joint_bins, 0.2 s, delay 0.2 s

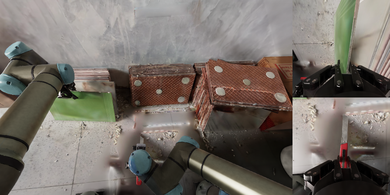R joints 135 -93 135 -132 -90 -127, 162 47 77, 0 0 -100, -11 -99 0, 29. L joints 93 -78 95 -103 -108 96, 539 384 214, -6 -31 -95, 100 -5 -5, 29. Camera 128 49 869, 49 -7 -87, -8 -100 4

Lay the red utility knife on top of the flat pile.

108 105 117 161 127 134 0 129 128 126 125 129 129 104
